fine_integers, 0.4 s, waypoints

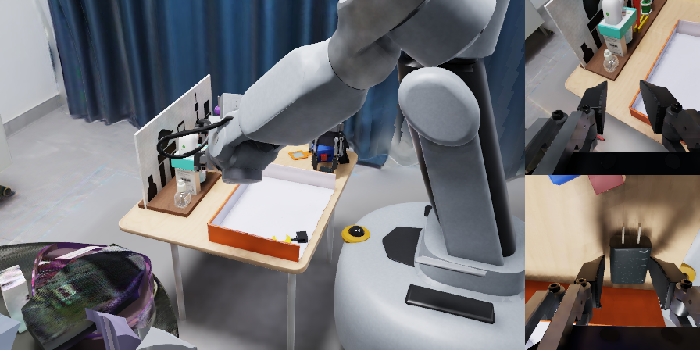R 252 -112 12, -2 26 -97, -100 -8 -1, 42. L 386 272 213, 52 -62 -59, -83 -53 -18, 34. Camera -54 1102 756, 32 -80 -51, -93 -36 -1
25168,-11156,1180,-21702,19924,2824,4220,38567,27155,21269,21976,-13279,12384,3429

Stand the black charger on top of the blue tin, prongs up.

24919,-11183,1179,-21712,19947,2860,1869,38541,27142,21241,21968,-13270,12388,3496
